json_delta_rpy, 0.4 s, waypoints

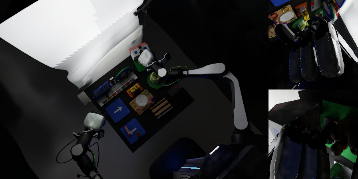R 580 -213 28, 13 10 -99, -99 5 -13, 18, tips 41 93 66, 43 49 71, 23 74 5, 38 72 -9, 49 71 -26. L 440 271 160, -48 -39 -78, 63 -78 1, 17, tips 34 -94 73, 35 -50 74, 17 -76 7, 31 -76 -4, 42 -79 -24. Camera 215 248 1392, 21 -19 -96, -68 -74 0

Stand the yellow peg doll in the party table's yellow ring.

{"right": {"position": {"x": 0.1, "y": -2.6, "z": 10.3}, "rotation": {"roll": 0.2, "pitch": 0.2, "yaw": -0.1}, "grip": 0.05, "index": {"index_x": 0.0, "index_y": -0.8, "index_z": 0.3}}, "left": {"position": {"x": -0.2, "y": -0.1, "z": -0.2}, "rotation": {"roll": 0.1, "pitch": 0.0, "yaw": -0.1}, "grip": 0.23, "thumb": {"thumb_x": 0.0, "thumb_y": 0.5, "thumb_z": -0.2}, "index": {"index_x": 0.0, "index_y": -0.9, "index_z": -0.3}}}
